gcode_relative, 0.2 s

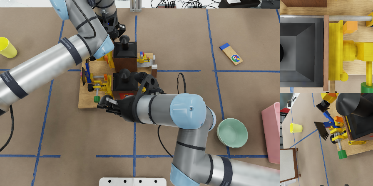R 348 92 226, 21 73 -64, -19 -62 -76, 37. L 689 98 121, -1 0 -100, -4 100 0, 9. Camera 187 -18 796, 35 -1 -94, 0 -100 1

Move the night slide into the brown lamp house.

T1 G91 G1 X0.0 Y0.0 Z0.0 A0.0 B0.0 C0.0 S37.1
T2 G91 G1 X4.3 Y0.1 Z0.1 A0.0 B0.0 C0.0 S0.0
